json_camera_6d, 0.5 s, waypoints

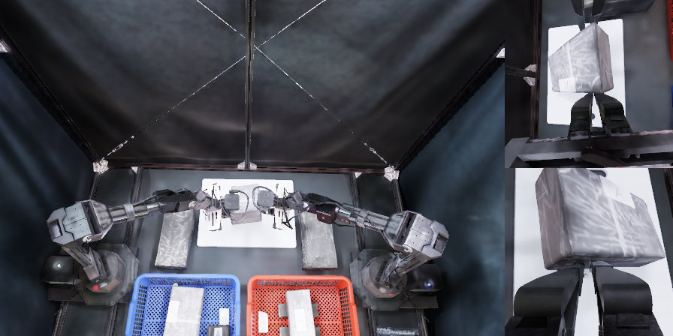R 40 143 1195, -59 21 78, 10 -94 33, 0. L -86 160 1210, 50 29 81, 6 93 -37, 0. Camera 1255, 3 -46 -89
{"right": {"position": [0.040, 0.143, 1.195], "rotation": [-0.801, -0.273, -0.533, 0.102, -0.939, 0.327], "gripper": 0.000}, "left": {"position": [-0.086, 0.160, 1.210], "rotation": [0.864, -0.230, -0.448, 0.055, 0.928, -0.369], "gripper": 0.000}}

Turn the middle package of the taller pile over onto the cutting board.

{"right": {"position": [0.036, 0.220, 1.241], "rotation": [-0.815, -0.272, -0.512, 0.016, -0.893, 0.450], "gripper": 0.000}, "left": {"position": [-0.078, 0.224, 1.238], "rotation": [0.850, -0.226, -0.475, -0.025, 0.885, -0.465], "gripper": 0.001}}
